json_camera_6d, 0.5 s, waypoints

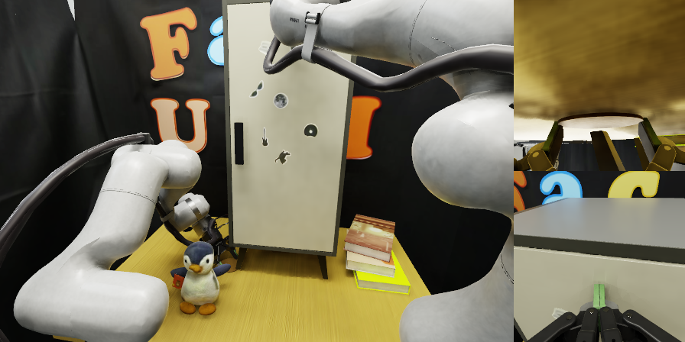R 89 -436 749, -10 -12 99, 99 -3 10, 0. L -106 388 1086, 59 80 -13, 52 -25 81, 87. Camera 704, 0 -95 -30
{"right": {"position": [0.089, -0.436, 0.749], "rotation": [-0.021, -0.992, -0.127, 0.995, -0.034, 0.097], "gripper": 0.000}, "left": {"position": [-0.106, 0.388, 1.086], "rotation": [-0.615, 0.548, 0.567, 0.524, -0.255, 0.813], "gripper": 0.087}}

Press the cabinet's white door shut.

{"right": {"position": [0.095, -0.438, 0.755], "rotation": [-0.019, -0.991, -0.133, 0.995, -0.032, 0.091], "gripper": 0.000}, "left": {"position": [-0.087, 0.392, 1.073], "rotation": [-0.615, 0.546, 0.569, 0.523, -0.258, 0.813], "gripper": 0.075}}
